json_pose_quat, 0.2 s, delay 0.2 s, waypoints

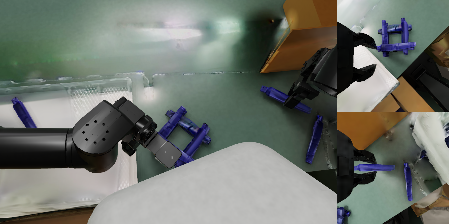R 389 -410 55, 0 0 -100, -80 59 0, 29. L 306 79 94, 0 0 -100, -67 75 0, 57. Camera 144 21 869, 30 -4 -95, -13 -99 0
{"right": {"position": [0.389, -0.410, 0.055], "rotation": [0.001, -0.450, 0.893, 0.000], "gripper": 0.029}, "left": {"position": [0.306, 0.079, 0.094], "rotation": [0.001, 0.356, -0.934, 0.002], "gripper": 0.057}}

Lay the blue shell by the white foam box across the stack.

{"right": {"position": [0.385, -0.359, 0.065], "rotation": [0.002, -0.466, 0.885, 0.002], "gripper": 0.000}, "left": {"position": [0.333, 0.136, 0.094], "rotation": [-0.001, 0.343, -0.939, 0.001], "gripper": 0.058}}
